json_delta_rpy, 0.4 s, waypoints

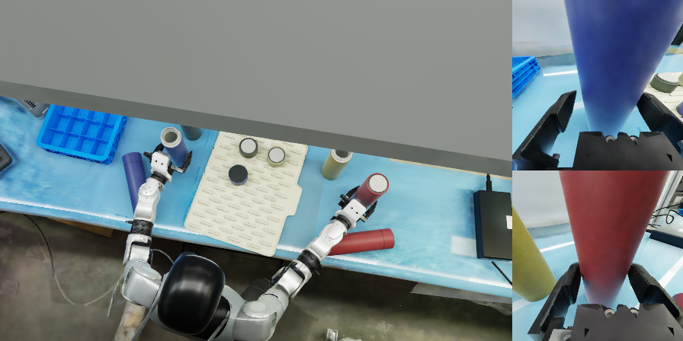R 444 -350 81, 89 -42 -17, -42 -91 0, 62. L 417 245 83, 98 -12 -17, -12 -99 1, 84. Camera 53 -124 1328, 28 9 -96, 30 -95 0

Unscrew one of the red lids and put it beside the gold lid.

{"right": {"position": {"x": 1.2, "y": 1.3, "z": 16.3}, "rotation": {"roll": 0.2, "pitch": 0.2, "yaw": 0.5}, "grip": 0.26}, "left": {"position": {"x": -15.2, "y": 1.5, "z": 2.1}, "rotation": {"roll": 0.0, "pitch": 0.1, "yaw": 0.0}, "grip": 1.00}}
